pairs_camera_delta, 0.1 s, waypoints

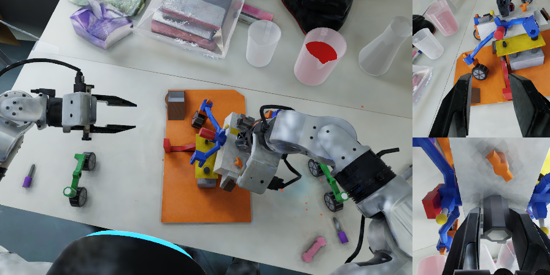R 75 8 600, -28 9 95, -91 -35 -24, 22. L -139 -40 556, 91 2 42, -2 100 -1, 31. Camera 682, 0 -37 -93

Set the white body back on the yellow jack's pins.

R: position x=-2 y=-12 z=-2 rotation rx=+1.9 ry=-1.1 rz=-3.6 grip=-15 | L: position x=+1 y=+0 z=+0 rotation rx=-0.3 ry=-0.3 rz=+0.3 grip=+2
